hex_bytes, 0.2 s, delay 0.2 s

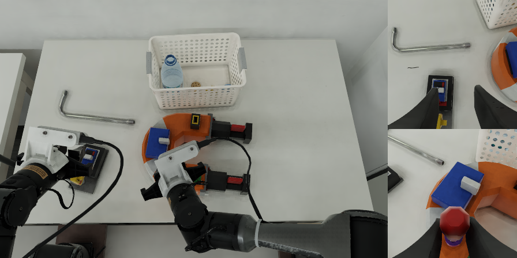R -58 700 196, -30 67 68, 91 0 41, 22. L -254 628 211, 11 75 66, 99 0 -17, 33. Camera 856, 1 92 39, 100 -1 0

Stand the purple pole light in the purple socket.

7F7804811800800800EB08008008008008008009E0
